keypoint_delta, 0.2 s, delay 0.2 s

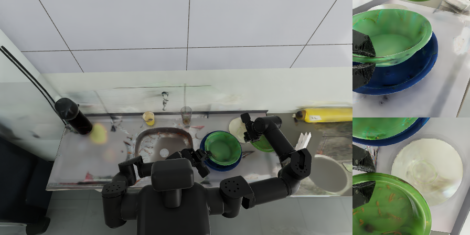R 473 1178 499, 27 94 19, 93 -31 21, 16. L 199 1205 403, 59 75 29, -64 66 -40, 10. Camera 1329, -1 87 50, 100 1 0

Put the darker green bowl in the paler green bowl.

R500500500515495503486504497 L499544499506494503494507495
